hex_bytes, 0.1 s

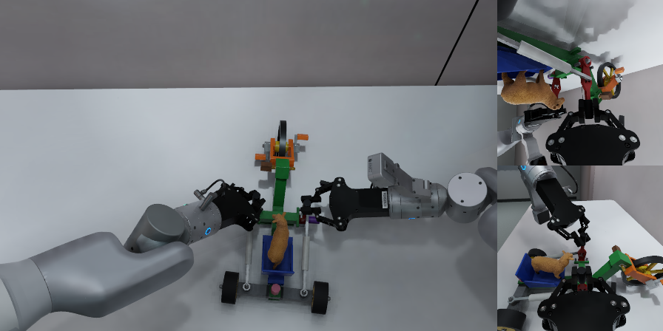R 105 931 380, -97 23 5, 5 -2 100, 13. L 9 931 389, 54 68 49, -66 -2 75, 13. Camera 1052, 0 90 44, 100 0 0

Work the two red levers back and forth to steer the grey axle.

8008008007FB7FC7FDD657FE807801800800800DAB
